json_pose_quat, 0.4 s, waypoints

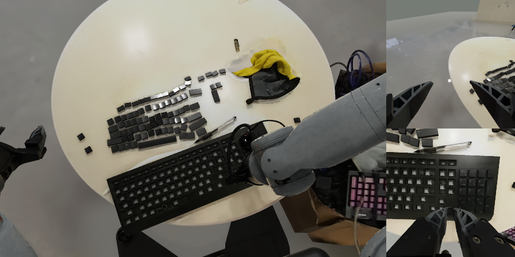R 246 -161 36, 19 1 -98, 9 -100 0, 13. L 464 308 147, 79 -21 -57, -28 -96 -3, 79. Camera 105 24 798, 36 -11 -93, -30 -96 0
{"right": {"position": [0.246, -0.161, 0.036], "rotation": [0.002, -0.995, -0.043, -0.093], "gripper": 0.013}, "left": {"position": [0.464, 0.308, 0.147], "rotation": [0.052, 0.877, -0.130, 0.459], "gripper": 0.079}}

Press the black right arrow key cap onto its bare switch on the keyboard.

{"right": {"position": [0.246, -0.161, 0.028], "rotation": [0.001, -0.995, -0.043, -0.093], "gripper": 0.000}}
